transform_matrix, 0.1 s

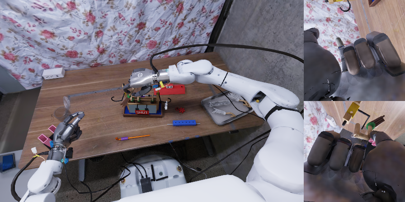R 506 58 280, 16 41 -90, -49 -76 -43, 7, tips -40 -147 232, -41 -164 235, -20 -140 138, -1 -141 133, 16 -150 128. L 430 287 271, 46 -89 1, 67 34 -66, 38, tips -87 138 213, -87 190 218, -43 153 124, -25 150 119, -9 162 112. Camera 41 38 878, 56 -10 -83, -18 -98 0
right matrix: 0.859 -0.487 0.156 0.506 -0.504 -0.758 0.414 0.058 -0.084 -0.435 -0.897 0.280; gripper: 0.007; thumb: -0.040 -0.147 0.232; index: -0.041 -0.164 0.235; middle: -0.020 -0.140 0.138; ring: -0.001 -0.141 0.133; little: 0.016 -0.150 0.128
left matrix: -0.582 0.669 0.461 0.430 -0.310 0.342 -0.887 0.287 -0.752 -0.660 0.008 0.271; gripper: 0.038; thumb: -0.087 0.138 0.213; index: -0.087 0.190 0.218; middle: -0.043 0.153 0.124; ring: -0.025 0.150 0.119; little: -0.009 0.162 0.112

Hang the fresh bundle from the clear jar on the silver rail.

right matrix: 0.886 -0.409 0.218 0.504 -0.461 -0.831 0.312 0.048 0.053 -0.377 -0.925 0.276; gripper: 0.000; index: -0.040 -0.164 0.235
left matrix: -0.557 0.723 0.408 0.437 -0.157 0.391 -0.907 0.295 -0.816 -0.569 -0.104 0.276; gripper: 0.040; index: -0.086 0.189 0.218
